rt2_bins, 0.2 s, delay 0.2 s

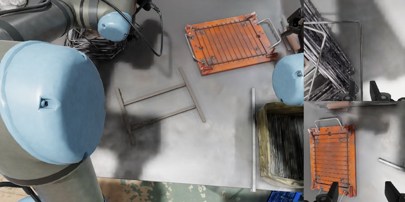R 480 -320 265, 38 3 -93, -89 -27 -37, 70. L 613 167 104, 13 13 -98, -57 -80 -18, 25. Camera 64 -12 775, 41 8 -91, 9 -99 -4

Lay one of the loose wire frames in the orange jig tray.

0 128 128 128 128 128 128 50 131 126 124 128 128 128 197
